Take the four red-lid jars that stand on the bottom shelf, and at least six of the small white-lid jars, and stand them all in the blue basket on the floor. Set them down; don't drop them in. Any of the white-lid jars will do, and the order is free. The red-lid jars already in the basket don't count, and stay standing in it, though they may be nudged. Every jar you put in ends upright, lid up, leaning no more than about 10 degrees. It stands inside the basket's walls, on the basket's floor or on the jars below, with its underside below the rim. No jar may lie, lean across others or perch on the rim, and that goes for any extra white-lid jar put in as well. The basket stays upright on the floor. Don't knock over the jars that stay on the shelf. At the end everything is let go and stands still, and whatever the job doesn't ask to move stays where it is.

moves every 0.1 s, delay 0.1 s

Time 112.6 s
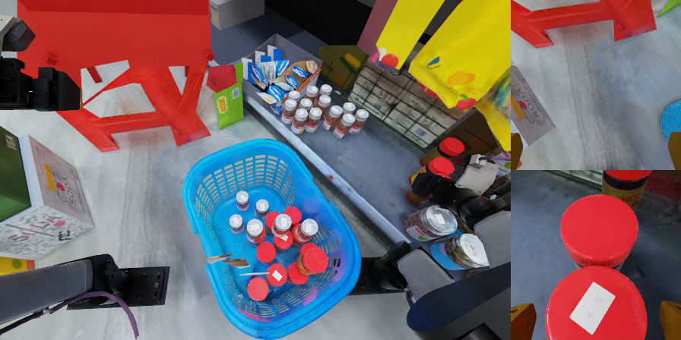C560 R623623310532565569591500458080 L411564319495588547600502507093

R500498501
R500498501
R500498501
R500498501
R500498501
R500498501
R501498500
R501498500
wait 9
R499500501500499500460
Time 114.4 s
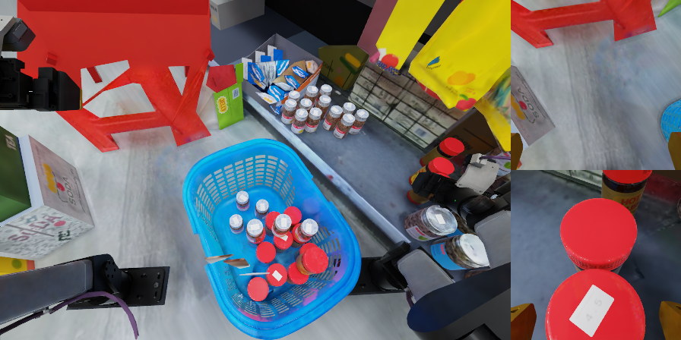C560 R624622310532564570591500459080 L411564319495588547600502507093

R499500501500499500460
R499500500500499500460
R500500500500500500460
R496501500500498501460
R493503500499497502460
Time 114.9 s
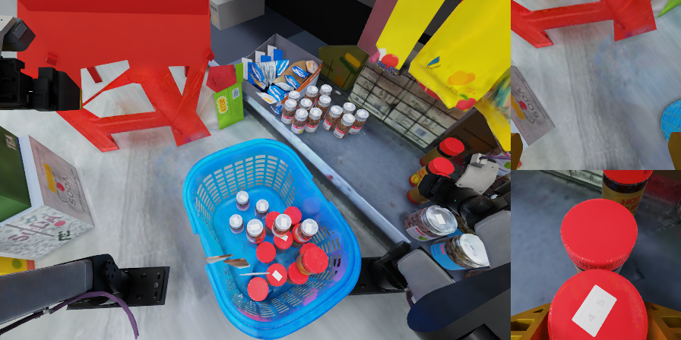C560 R624622310532564570591500459050 L411564319495588547600502507093

R495495498500496501490
R497487496500494501490
R497488496501495501490
R499489499502496499490
R497492502502497499490
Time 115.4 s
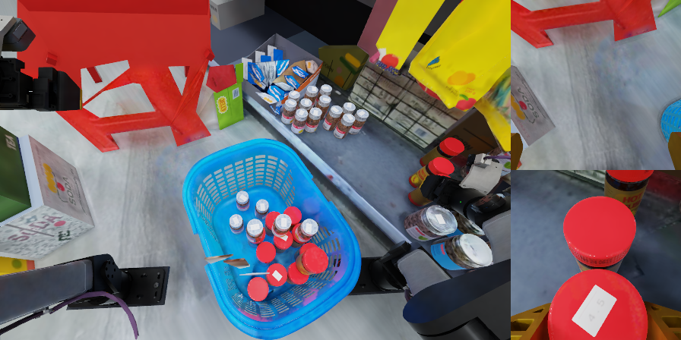C560 R623621309528566570592500462050 L411564319495588547600502507093

R498493502502497499490
R500491503503498498490
R501490503503498498490
R501491503503499498490
R502493502502500498490
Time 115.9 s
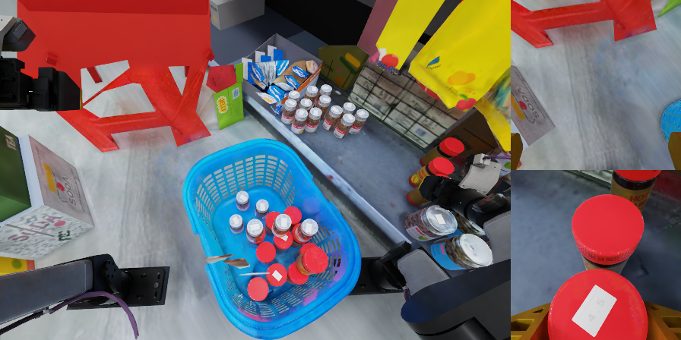C560 R622620309527565571593501464050 L411564319495588547600502507093

R501497501
hold
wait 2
R492502496499500501490
R483504491498500503490
R473504491498499504490
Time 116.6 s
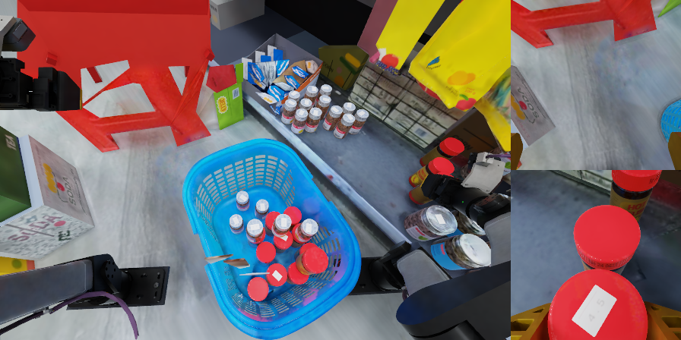C560 R622618309528563572593499464050 L411564319495588547600502507093

R466507491496498505490
R455509498495494507490
R449510502493491508490
R440504507492485507490
R436495511492481505490
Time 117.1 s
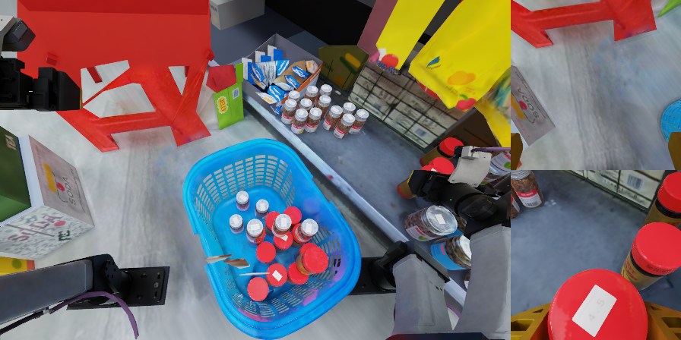C560 R604613312515562577598499481050 L411564319495588547600502507093

R436482510493479503490
R441471509495479501490
R445468505496483500490
R445469502496485499490
R442472499496485499490
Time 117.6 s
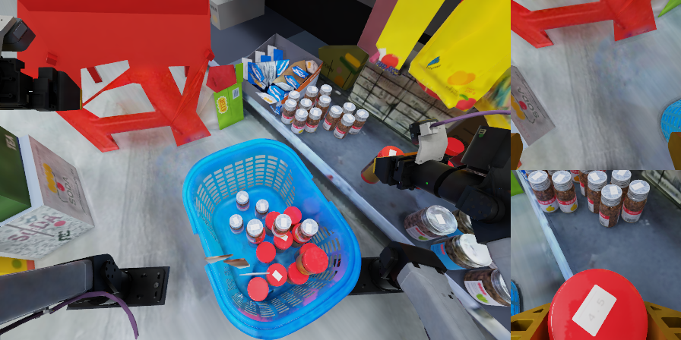C560 R573598317482561577597500523050 L411564319495588547600502507093

R441475499496486499490
R442479500497487498490
R442482501499488498490
R441486502501488499490
R438488503503488499490
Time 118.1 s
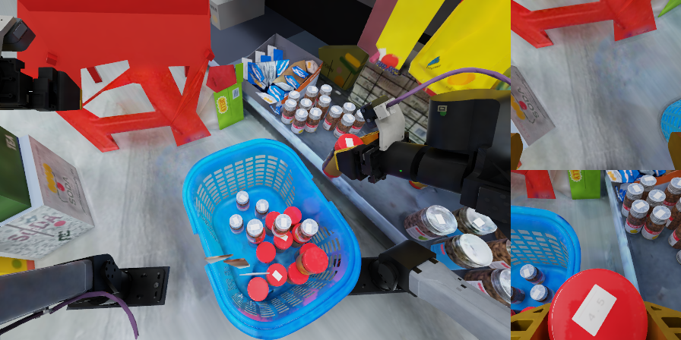C560 R543588312456564564583501556050 L411564319495588547600502507093

R434491506505487501490
R429492508507486503490
R425500509508485504490
R421502506509483506490
R419510506509482506490
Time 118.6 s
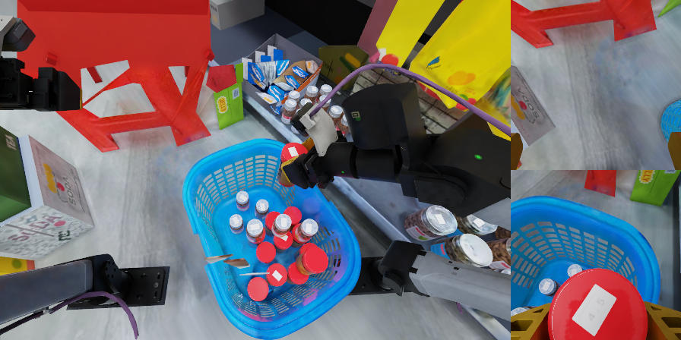C560 R514592308441566546563502577050 L411564319495588547600502507093

R419516505508481506490
R420523506508480506490
R422528507508480507490
R431536508508482507490
R439542508508484507490
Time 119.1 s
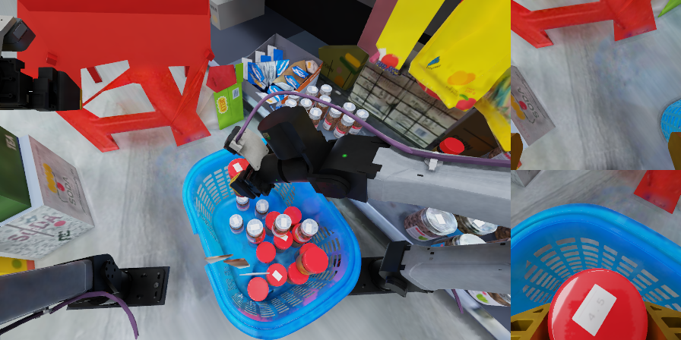C560 R487610308432567530542502591050 L411564319495588547600502507093

R455540505507488507490
R468538501507491507490
R479533498507493507490
R488537495506495506490
R494543493504496503490
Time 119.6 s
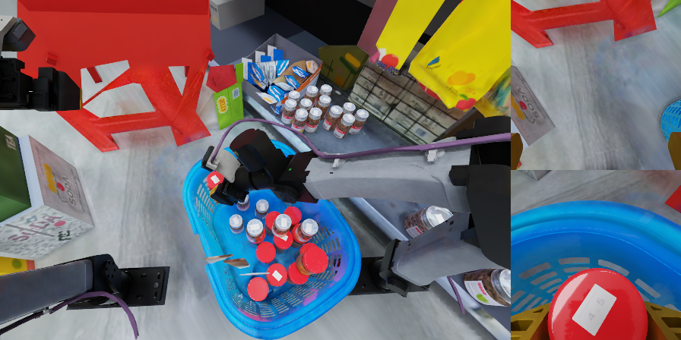C560 R476625308426563524531501595050 L411564319495588547600502507093

R498546493503497501490
R499543494503498501490
R500541494503498501490
R501538494
R503537494502499501490
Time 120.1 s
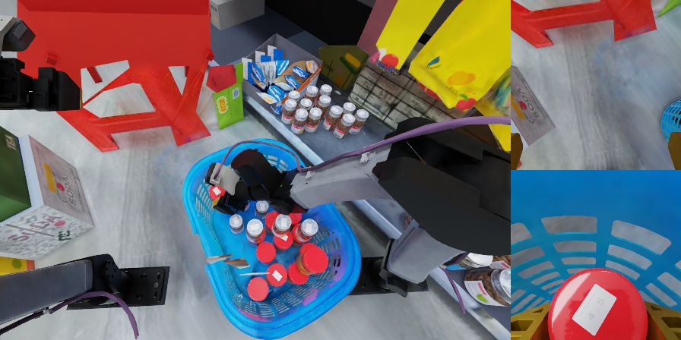C560 R475640307426563522528501596050 L411564319495588547600502507093

R505535493501500499490
R507534493500500498490
R506526493
R506519493
R507514493
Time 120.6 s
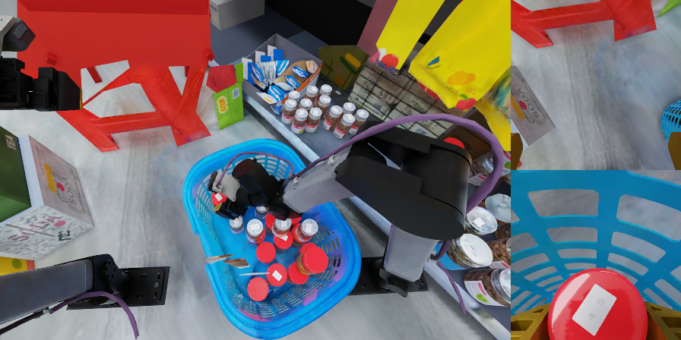C560 R476648307426564521528501596050 L411564319495588547600502507093

R506513493
R507514493
R508515493
R507514494
R505510497
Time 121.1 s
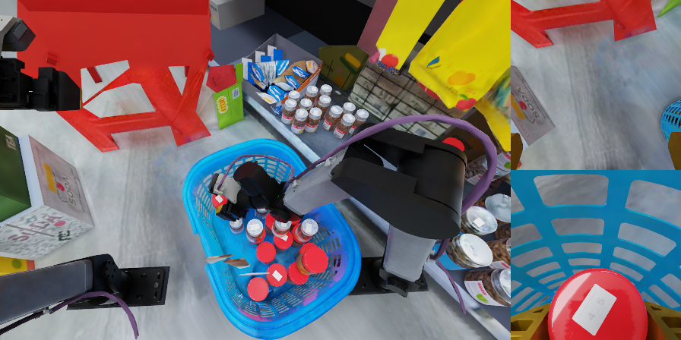C560 R477650305426564520527501596050 L411564319495588547600502507093

R502503501
R500499503
R500498503
R501500502
hold
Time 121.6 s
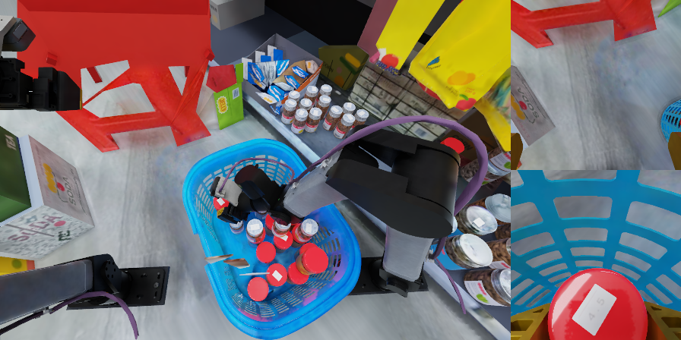C560 R477651305426564521528500596050 L411564319495588547600502507093

hold
hold
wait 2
R500502500
R500504500
R500504500500500500519
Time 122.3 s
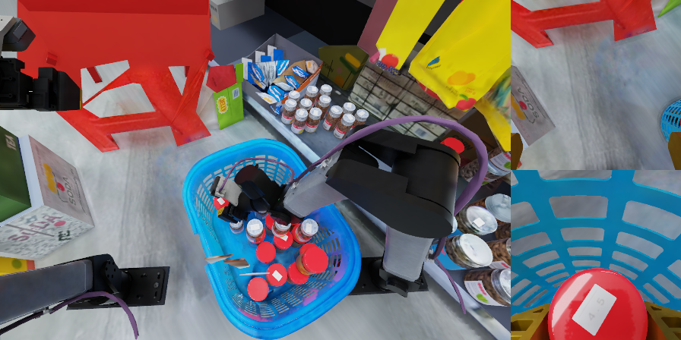C560 R477651305426564522528500596050 L411564319495588547600502507093

R501504500500500499519
R502506499499500498517
R507512496497500495500
R510501495496500493500
R512489494495501491500
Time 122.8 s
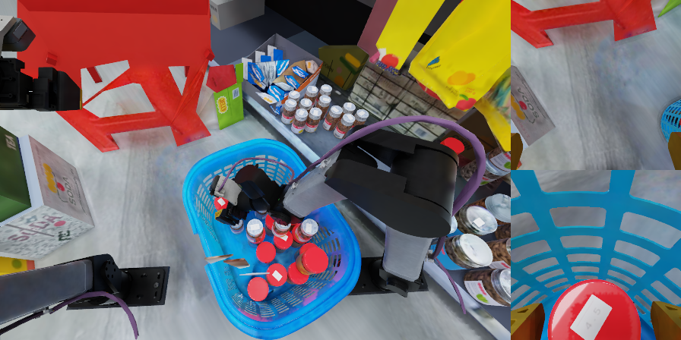C560 R476650306425563522528499596068 L411564319495588547600502507093

R513479496495504490512
R511468500496508491512
R510469503496513490507
R511476504495518488500
R517480505494522488500
